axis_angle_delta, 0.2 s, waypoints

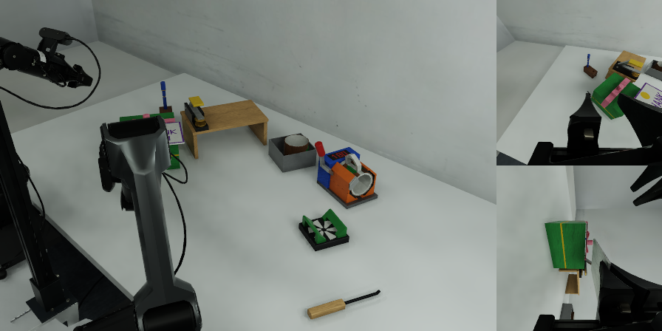R 268 146 140, 62 79 -4, 2 3 100, 4. L 248 360 258, 79 22 -57, 25 -97 -3, 49. Camera -274 -748 738, 60 59 -54, 70 -71 -1

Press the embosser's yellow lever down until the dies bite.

right position: -1.6 1.4 -0.9; rotation: -0.45 0.43 -0.78 0.9; gripper: 0.0
left position: 0.0 0.0 0.0; gripper: 5.0
